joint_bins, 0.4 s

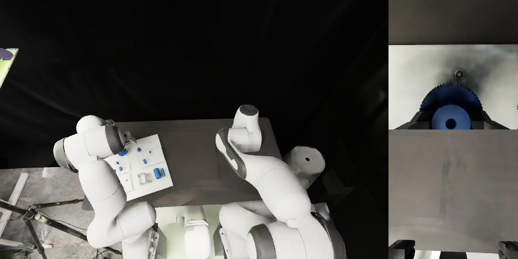R joints 0 -39 0 -159 -1 120 44, 331 -251 311, 1 -1 -100, 2 -100 1, 78. L joints 18 25 -1 -134 1 160 45, 489 399 51, 1 0 -100, 27 -96 0, 33. Camera -178 -7 1208, 57 -4 -82, -6 -100 1

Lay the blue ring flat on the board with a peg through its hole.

128 128 128 128 128 128 128 255 128 128 128 128 128 128 128 92
